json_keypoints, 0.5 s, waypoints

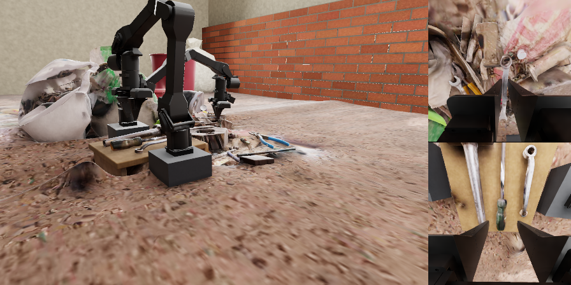R -64 -23 318, -7 -4 -100, 14 -99 3, 51. L 468 232 219, -6 7 -100, -26 -96 -6, 7. Camera -360 -952 480, 54 80 -27, 83 -56 0
{"right": {"points": [-56.0, -18.4, 437.2, -69.0, 11.9, 316.6, -59.1, -58.0, 318.6]}, "left": {"points": [475.7, 223.5, 338.5, 464.8, 219.2, 218.2, 471.8, 245.6, 219.8]}}

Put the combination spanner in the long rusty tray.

{"right": {"points": [-55.9, -17.8, 437.5, -69.0, 12.0, 316.8, -58.9, -57.5, 319.0]}, "left": {"points": [456.4, 341.6, 328.8, 437.1, 343.8, 210.0, 433.0, 363.2, 212.7]}}
